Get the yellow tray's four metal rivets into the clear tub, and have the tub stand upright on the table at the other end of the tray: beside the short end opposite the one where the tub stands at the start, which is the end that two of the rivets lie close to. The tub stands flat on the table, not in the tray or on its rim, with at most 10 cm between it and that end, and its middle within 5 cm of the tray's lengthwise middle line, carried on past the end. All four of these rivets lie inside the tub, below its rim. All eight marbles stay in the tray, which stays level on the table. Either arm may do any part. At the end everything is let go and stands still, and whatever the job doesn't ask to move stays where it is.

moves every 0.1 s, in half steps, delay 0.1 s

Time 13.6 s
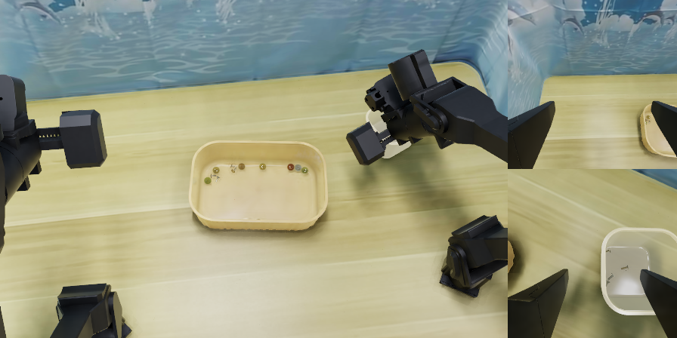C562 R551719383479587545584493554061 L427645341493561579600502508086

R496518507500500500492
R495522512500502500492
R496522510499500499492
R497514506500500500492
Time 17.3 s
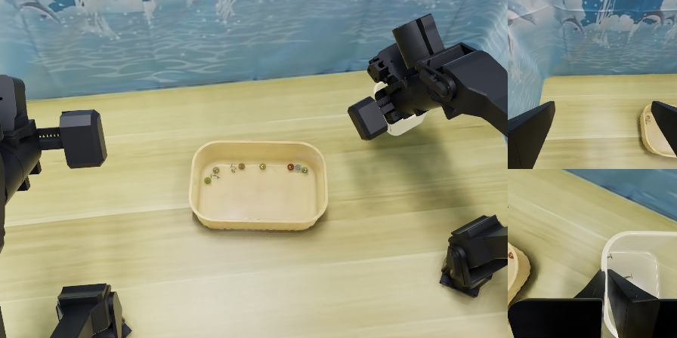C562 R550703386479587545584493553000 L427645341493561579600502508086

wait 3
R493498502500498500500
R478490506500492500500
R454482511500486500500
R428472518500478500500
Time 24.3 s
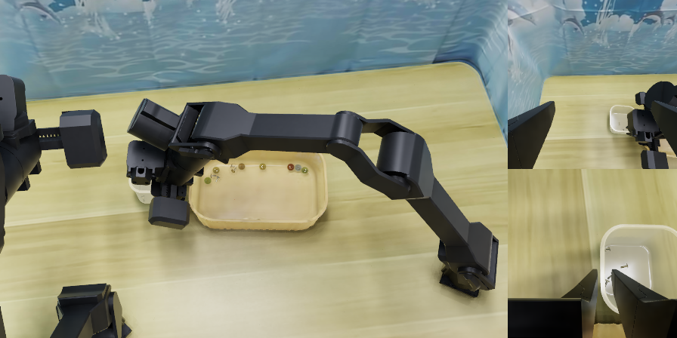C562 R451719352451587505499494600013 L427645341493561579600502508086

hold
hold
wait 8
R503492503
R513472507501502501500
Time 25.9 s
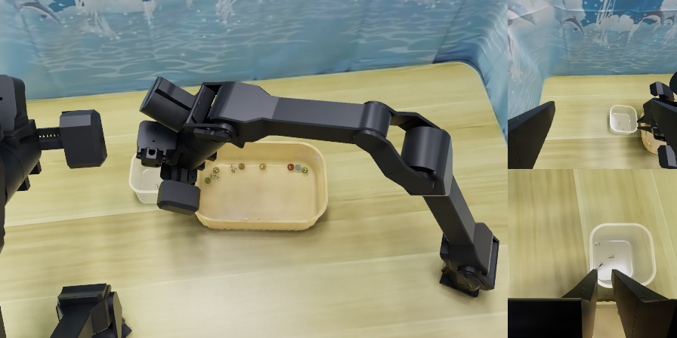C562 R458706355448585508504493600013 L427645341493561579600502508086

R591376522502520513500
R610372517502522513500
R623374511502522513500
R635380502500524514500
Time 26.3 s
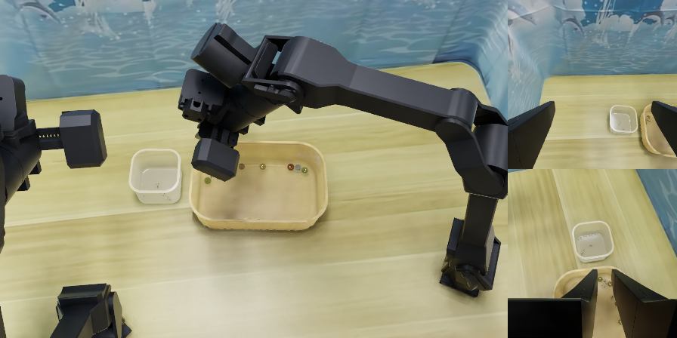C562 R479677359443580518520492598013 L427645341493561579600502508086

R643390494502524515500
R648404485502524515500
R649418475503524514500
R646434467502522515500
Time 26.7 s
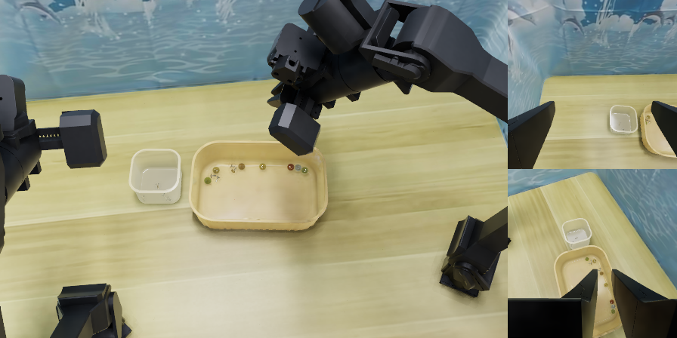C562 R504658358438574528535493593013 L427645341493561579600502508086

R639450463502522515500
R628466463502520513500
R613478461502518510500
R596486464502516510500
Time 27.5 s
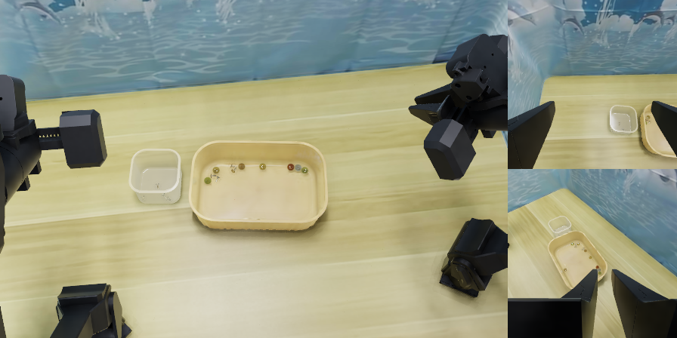C562 R545646346436562545556497583013 L427645341493561579600502508086

hold
hold
hold
hold
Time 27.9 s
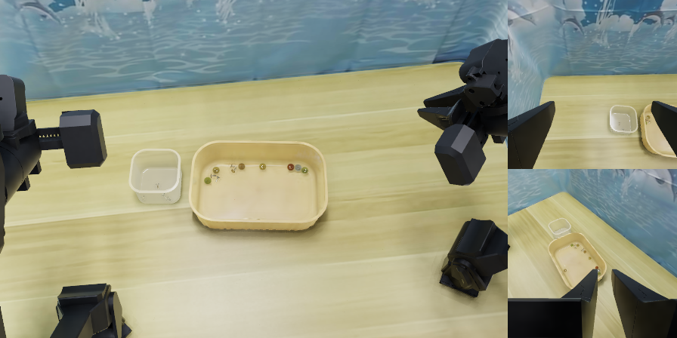C562 R547646345435561546556497583013 L427645341493561579600502508086

hold
L503508511497502497500
L514528541488504492500
L537560575477508487500
L564596601467510483500
L594628604457510484500
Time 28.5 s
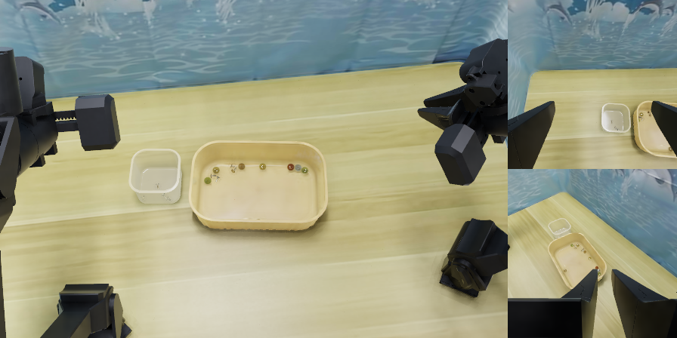C562 R547646345435561547556497582013 L434656354502572569600494503086

L619654589453510489500
L637678562450510497500
L638682525456508506500
L624676493462508511500
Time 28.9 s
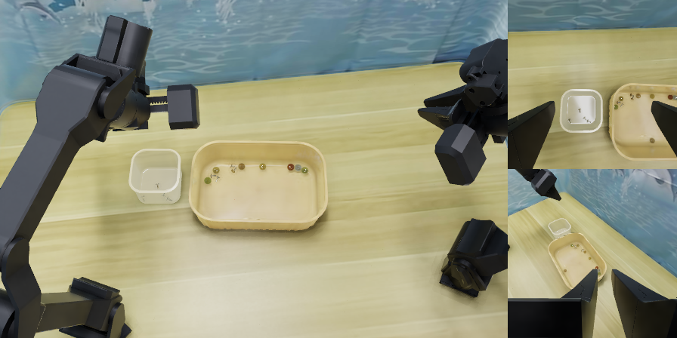C562 R547646345435561547557497582013 L460691367507591541600492499086

L601652468469506512500
L570618464478504512500
L540572472486502509500
L515528490494500503500
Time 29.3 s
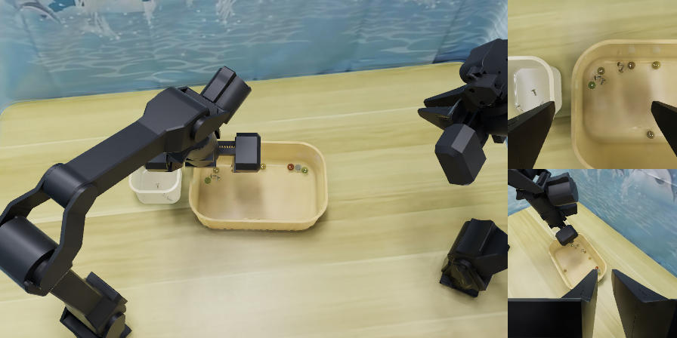C562 R547646345435561547557497582013 L475715361501597525600500496086

L503506497
hold
hold
hold
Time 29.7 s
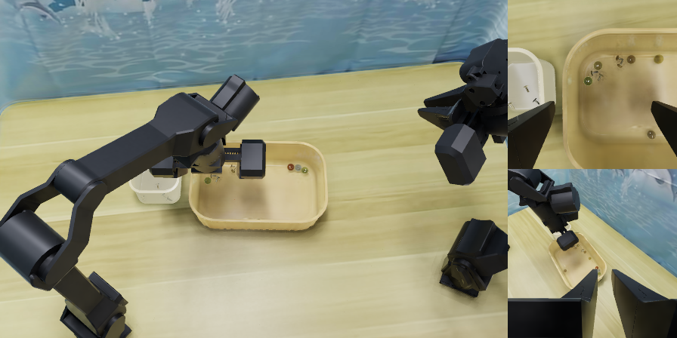C562 R547646345435561547557497582013 L475716361501597525600500496086

hold
L504500507496506502460
L509504511494512503460
L516504518490516502460
L519506521487520502464
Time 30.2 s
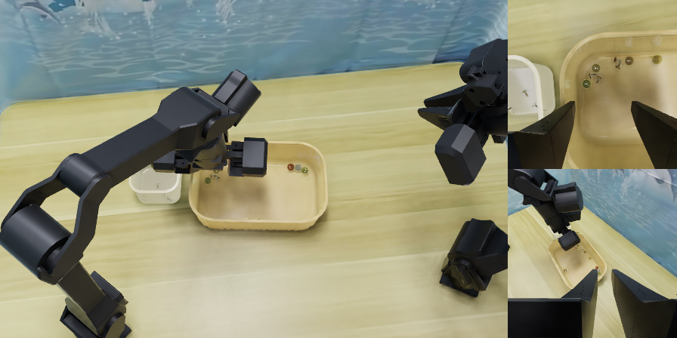C562 R547646345435561547557497582013 L477716362501598522600501491039

L515504516490516502485
L513510515490516502493
L515514516489518503507
L515514516489520503500
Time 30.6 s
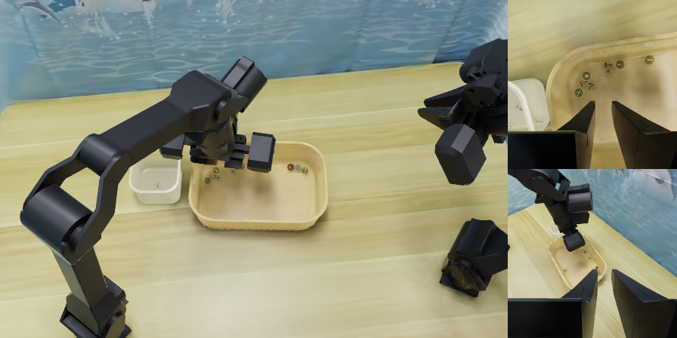C562 R547646345435561547557497582013 L480718366502599514598501480014

L510516512493512502500
L507518510497506500500
L507520507
L507518507497504500500
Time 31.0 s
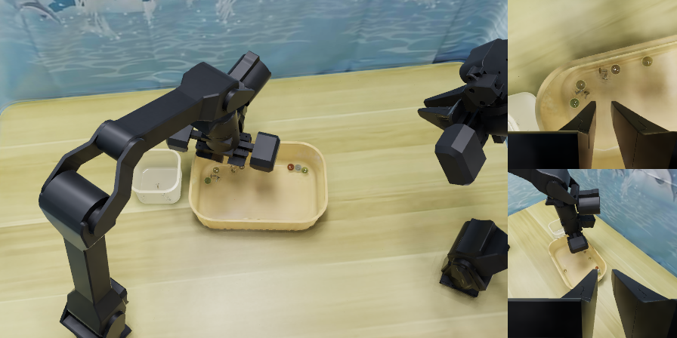C562 R547646345435561547557497582013 L482722368502600509596501472013

L506516505
L504514507
L504510507500502500500
L504512504
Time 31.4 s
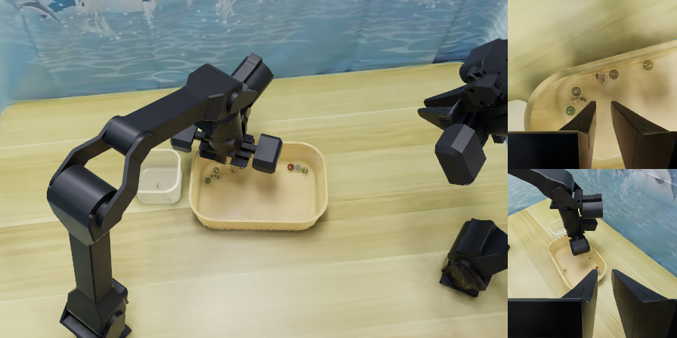C562 R547646345435561547557497582013 L483725369502600508596501471013

L504510504
L502508504
L500508503499502501500
L501508501
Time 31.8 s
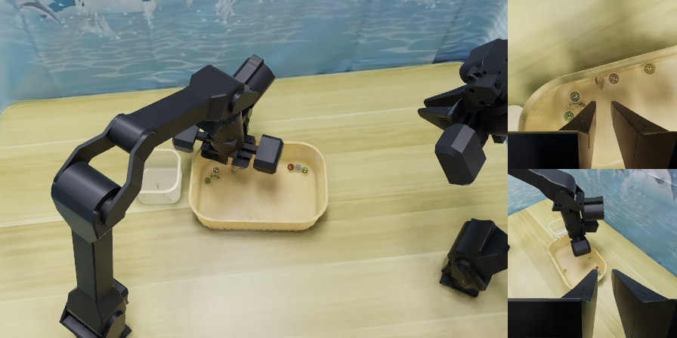C562 R547646345435561547557497582013 L483727370502600507595501470013

L501510501
L501508501
L501510501499502499500
L501510501
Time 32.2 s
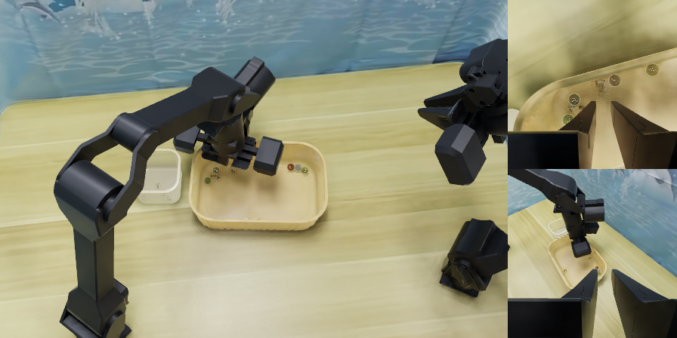C562 R547646345435561547557497582013 L483728370501600507595501469013

L500510500
L501510501
L501510501
L500508500499502501500
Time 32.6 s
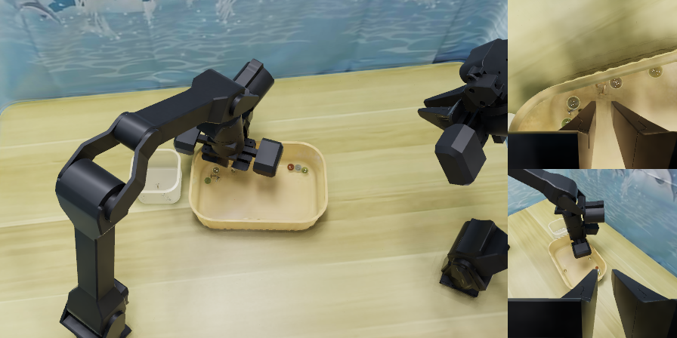C562 R547646345435561547557497582013 L483730370502600507595500469013

hold
hold
hold
hold
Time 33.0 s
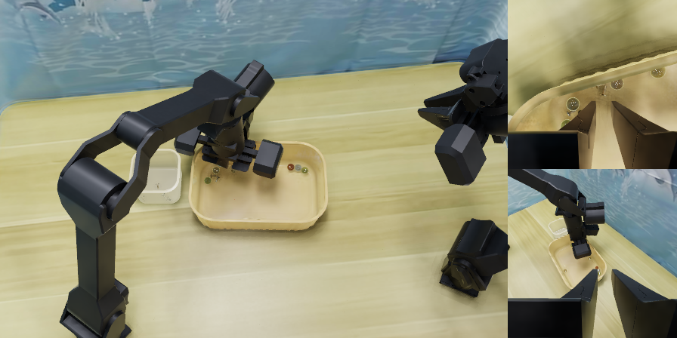C562 R547646345435561547557497582013 L483731370502600506595500468013

L503512503
L503524503
L501532501
L500520500
L500512500
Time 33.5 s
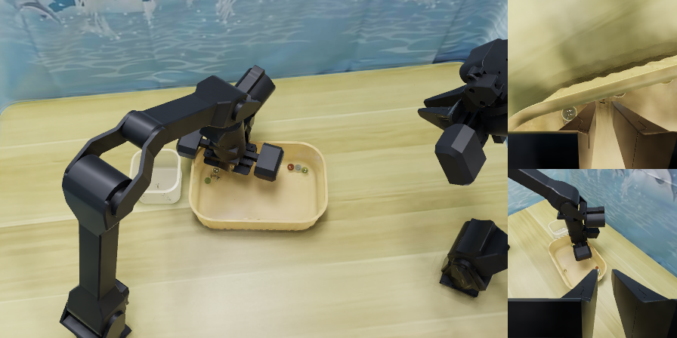C562 R547646345435561547557497582013 L483735370502600506595500468013

L500508500
L497506500
L499502499
L500500500499500499495
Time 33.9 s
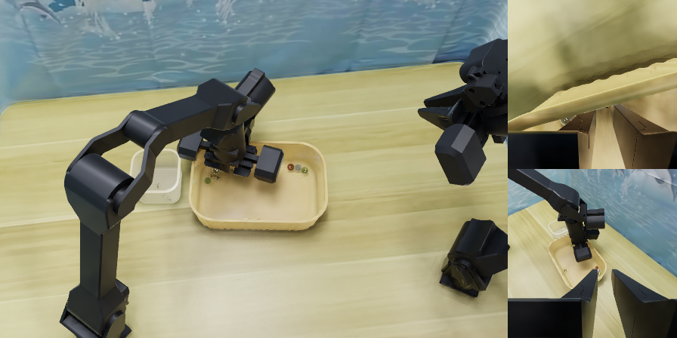C562 R547646345435561547557497582013 L483736370502600506595500468013

L500500500499500499495
L500500500500498500495
L501500499500500500495
L500500500500500500495
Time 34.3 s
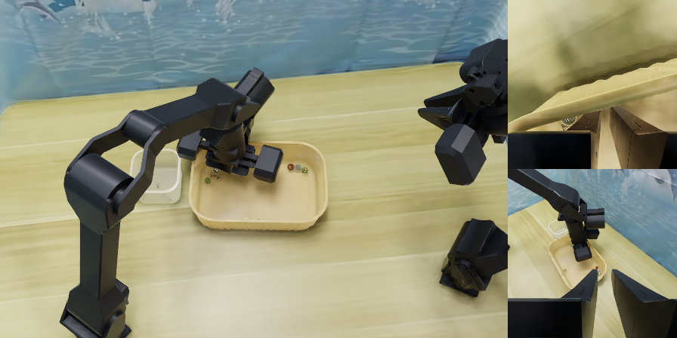C562 R547646345435561547557497582013 L483736370502600506595500468005

L500502500500500500495
L500500500500500500495
L499488499500500500506
L499476499
L500470497
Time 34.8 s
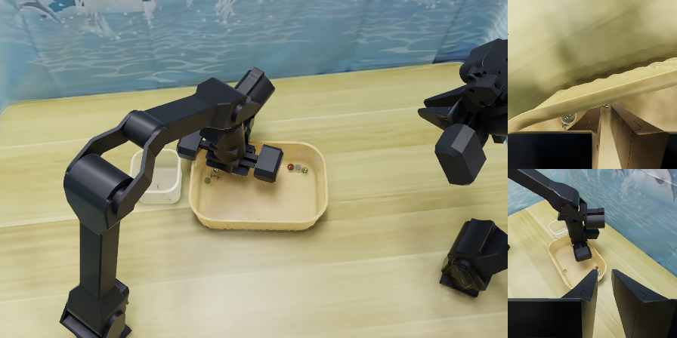C562 R547646345435561547557497582013 L483734370502600506595500468005

L500474500
L499474499
L500472497
L501468499
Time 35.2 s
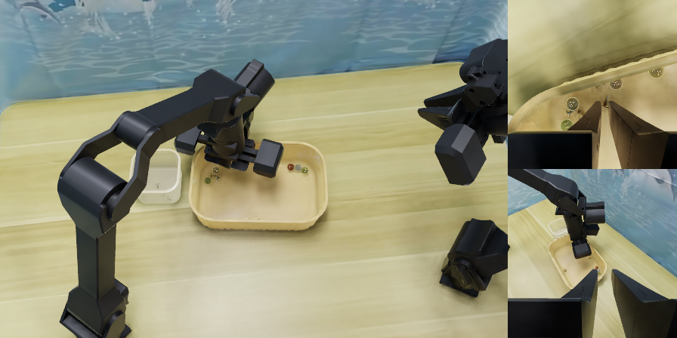C562 R547646345435561547557497582013 L483730370502600506595500468005

L499468499
L500470497
L500470497
L501480499
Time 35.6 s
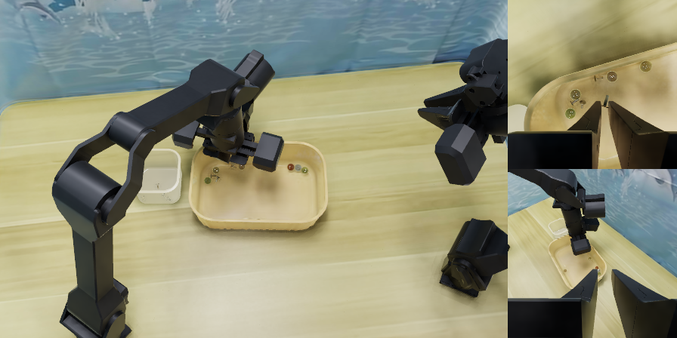C562 R547646345435561547557497582013 L483723370502600506595500468005

L500482497
L501474499
L499468499
L500476500
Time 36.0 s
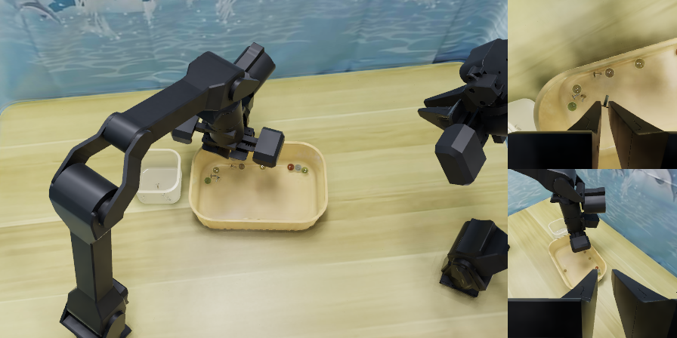C562 R547646345435561547557497582013 L483719369502600506595500468005

L500490500
hold
hold
hold
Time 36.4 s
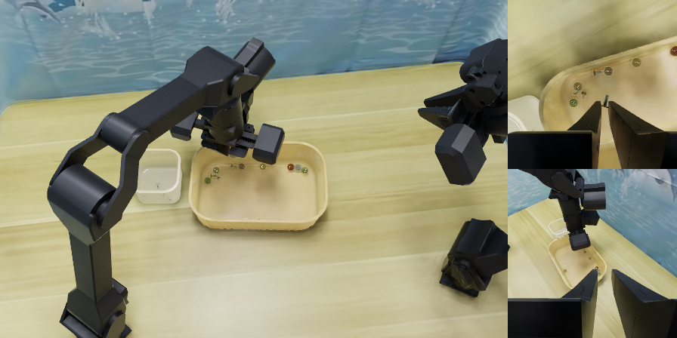C562 R547645345435561547557497582013 L483717369502600506595500468005

L487500499
L476500497500496500500
L469502498
L473502500500496503500
L474502498
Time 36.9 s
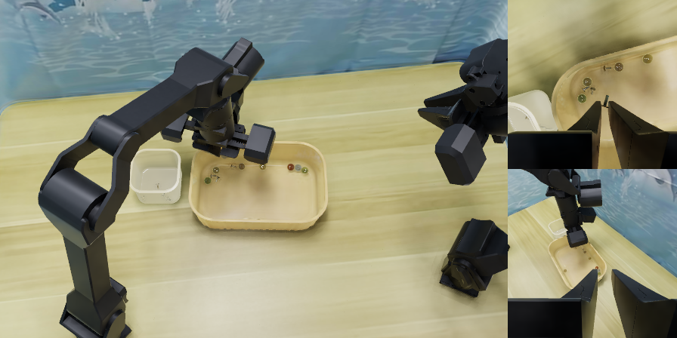C562 R547646345435561547557497582013 L479717369501600506595500470005

L474500498
L470500497500498500500
L469502498501496501500
L470502500
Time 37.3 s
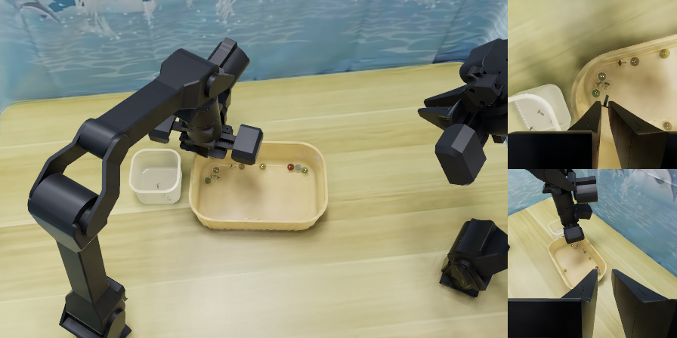C562 R547646345435561547557497582013 L472717368500600506596501472005

L470502500499496501500
L470502497
L470500497501496501500
L470502497
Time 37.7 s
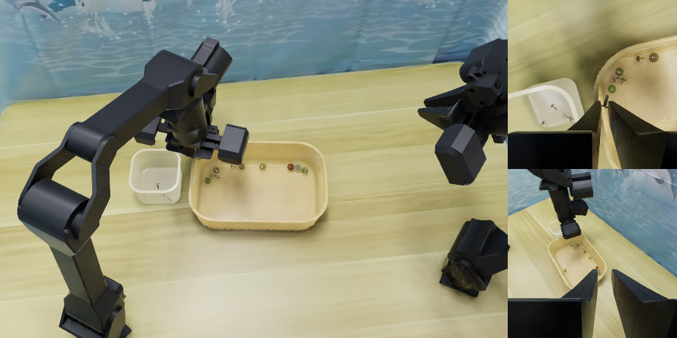C562 R547646345435561547557497582013 L467717368499600506597502474005

L470502500501496501500
L469504498
L470504497499498501500
L469502498500496503500
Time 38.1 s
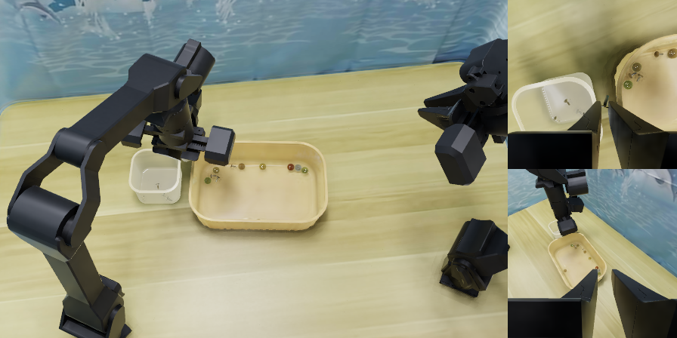C562 R547646345435561547557497582013 L461717367499600506597503477005

L470502500
L477502498
L482510499
L483520501500498500500
